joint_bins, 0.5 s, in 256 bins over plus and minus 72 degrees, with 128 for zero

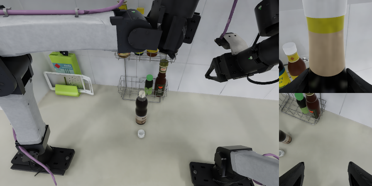R joints 10 53 75 -75 -8 -10, 204 -248 305, 56 24 -79, 40 -92 0, 54. L joints -73 103 102 -9 -59 -4, 279 -110 430, 97 -24 -8, -24 -97 -6, 43. Camera -170 -30 548, 72 4 -69, 9 -100 4

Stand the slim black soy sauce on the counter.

133 131 129 126 134 150 155 123 132 85 178 150 131 70
